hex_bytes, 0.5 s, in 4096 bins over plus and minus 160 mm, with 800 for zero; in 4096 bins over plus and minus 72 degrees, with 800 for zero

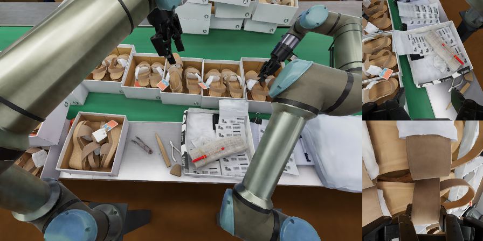R 396 648 577, -51 68 -53, -7 -64 -76, 40. L -20 378 440, 33 92 -22, -34 -10 -93, 71. Camera 770, -1 88 47, 100 1 0

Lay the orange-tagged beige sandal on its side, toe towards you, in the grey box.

636B3A4A68C97FE792FFEA1F5F690B7DC8AC6EB32D
